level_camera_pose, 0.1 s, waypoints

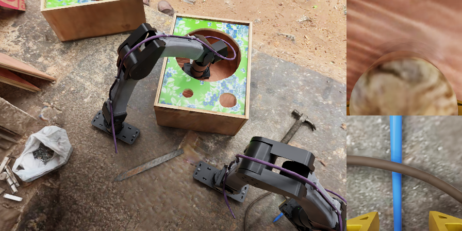R 395 824 -11, 10 99 6, 62 -1 -79, 33. L 87 831 538, -7 97 23, 99 5 10, 55. Camera 866, 0 92 39, 100 0 0
R599706247510599506562499421033 L522708384493597523599505510055

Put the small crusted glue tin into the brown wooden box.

R599706247511599507562499421034 L518708385486596526599511511049
